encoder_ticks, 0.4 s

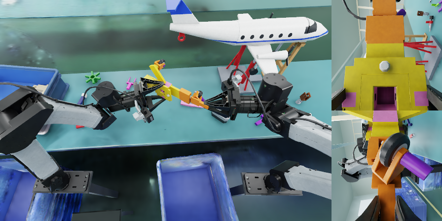R joints 27 65 33 17 -57 79, 213 -136 233, 9 99 -14, -5 -14 -99, 17. L joints -42 104 42 69 34 81, 278 19 209, 23 -97 10, -7 -12 -99, 76. Camera -85 -3 714, 49 1 -87, 1 -100 -1
2351,2793,2424,2243,1400,2952,17,1566,3230,2523,2834,2437,2968,76

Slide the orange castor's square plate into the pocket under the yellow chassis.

2345,2796,2419,2259,1398,2966,3,1566,3230,2523,2834,2437,2968,64
